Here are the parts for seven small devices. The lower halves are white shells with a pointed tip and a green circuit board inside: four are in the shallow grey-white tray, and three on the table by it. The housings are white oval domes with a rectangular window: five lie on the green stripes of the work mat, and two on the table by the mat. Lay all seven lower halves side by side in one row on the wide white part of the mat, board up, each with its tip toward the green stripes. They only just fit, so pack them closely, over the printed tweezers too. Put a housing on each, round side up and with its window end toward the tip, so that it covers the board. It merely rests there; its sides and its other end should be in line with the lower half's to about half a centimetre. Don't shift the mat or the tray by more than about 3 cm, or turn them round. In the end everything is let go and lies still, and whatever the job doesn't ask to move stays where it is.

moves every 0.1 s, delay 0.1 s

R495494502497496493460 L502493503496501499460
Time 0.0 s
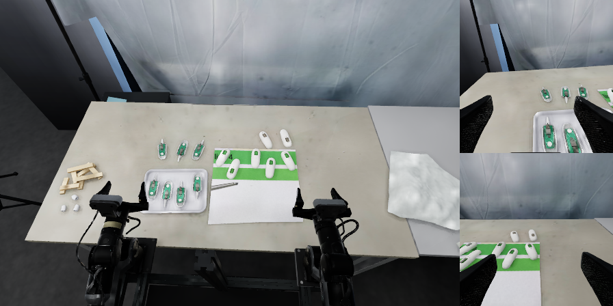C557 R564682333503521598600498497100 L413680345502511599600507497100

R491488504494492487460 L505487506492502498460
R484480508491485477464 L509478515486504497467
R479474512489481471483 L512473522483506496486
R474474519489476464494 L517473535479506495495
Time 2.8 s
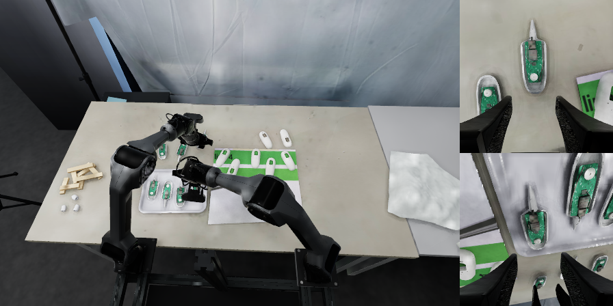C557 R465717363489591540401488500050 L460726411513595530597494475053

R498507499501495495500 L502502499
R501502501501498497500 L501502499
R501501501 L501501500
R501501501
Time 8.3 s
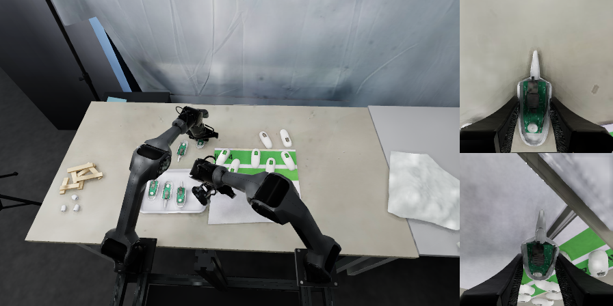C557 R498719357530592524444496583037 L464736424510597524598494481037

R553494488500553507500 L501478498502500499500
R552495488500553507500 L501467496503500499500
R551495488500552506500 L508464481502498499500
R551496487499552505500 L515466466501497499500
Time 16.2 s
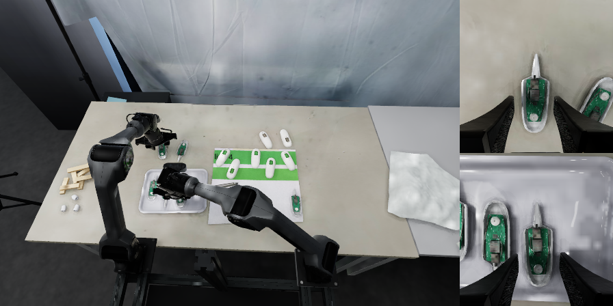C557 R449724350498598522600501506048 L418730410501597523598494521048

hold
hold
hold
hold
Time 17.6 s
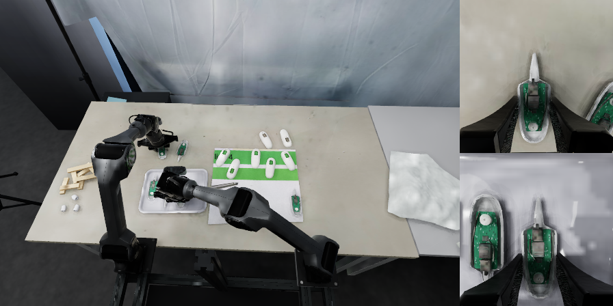C557 R449729350501598521600498506036 L419735410501598519598495520037

R501496500500500500495 L500503500500500500494
R501490500500500501495 L500503500500500500494
R502481500500500502505 L500498500501500500504
R503472500501500503500 L500492500
R517470500501501503500 L501482499503500500500
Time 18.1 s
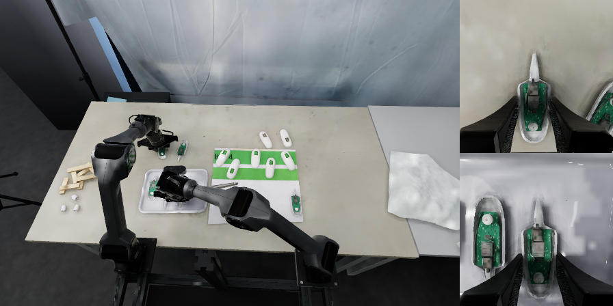C557 R449726349499598522600499507036 L419735410501598519598495520037

R531474499 L502472498504500500500
R548483500502502501500 L512466489503501500500
R557489502503502502500 L522465480502502499500
R566493502503502503500 L537475466500504499500
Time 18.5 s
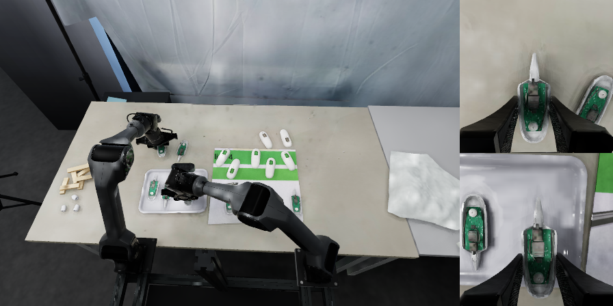C557 R463719347501597523600498506036 L421727408502597523598494518037

R571495501503502503500 L546484457500504499500
R576495501504503503500 L554491448500504498500
R577496501504503503500 L559493447502504498500
R577496500504503503500 L560493447503504497500
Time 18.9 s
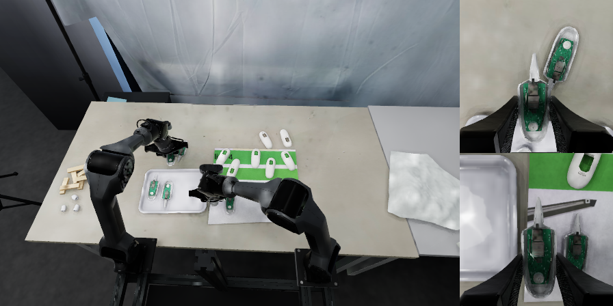C557 R489718345501597526600498503036 L438724391504598520599493512037

R578497500504502503500 L561493447503504497500
R578497499504502503500 L561493447503505498500
R578498499503501502500 L561494447502505498500
R577498498503501502500 L559494447502505498500
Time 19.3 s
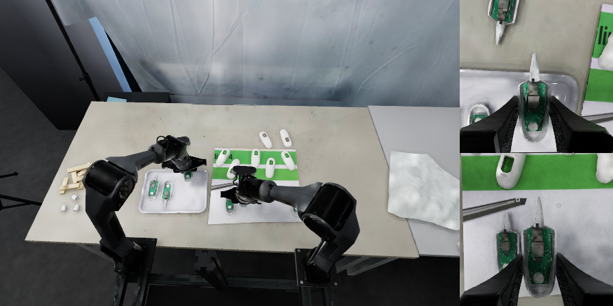C557 R516717344500596529600500498036 L458724372508598521599491506037

R576499498503500502500 L558495447502504498500
R569503497503500502500 L553498451502504498500
R561507496503500502500 L549501455502503498500
R541517497500500501500 L534512469501502499500
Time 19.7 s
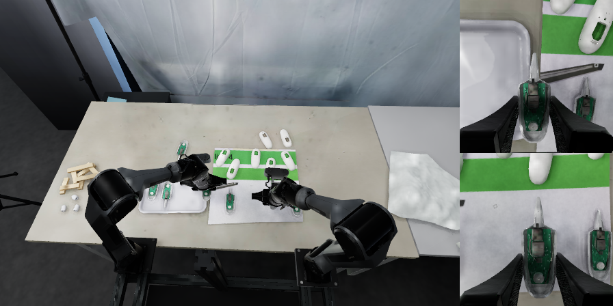C557 R541718342500595531600501497036 L477724354510597520599489500037

R525525499497500500500 L522522480500500501500
R510525500495500499500 L509526491499500503500
R504523500494501498500 L502524497499499505500
R501517499494501499500 L499516500499500504500
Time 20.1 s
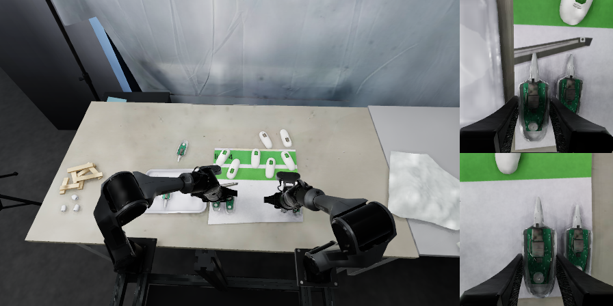C557 R547725341501597526600499498036 L482731349509598519600491500037

R500512500496501499500 L499511500
R499506502 L501504502
R499503503 L502501502
R499502503 L502499502
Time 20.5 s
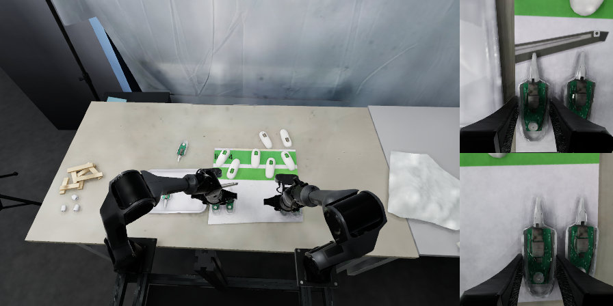C557 R547728341503597522600497498036 L481734349506598518600493500037

R498501503 L502499502
R499501502 L502499502
R499501502 L501500502
R499501502 L501500502
